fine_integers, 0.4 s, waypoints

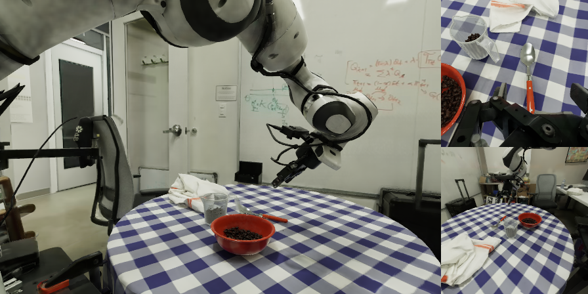R 713 -45 124, -3 69 -72, 100 4 0, 83. Camera 30 -392 306, 75 65 -9, 66 -75 1
71279,-4518,12431,-17313,-18067,-6890,8320

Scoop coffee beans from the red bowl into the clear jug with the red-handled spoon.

71374,-4533,12177,-17317,-18137,-6840,8286
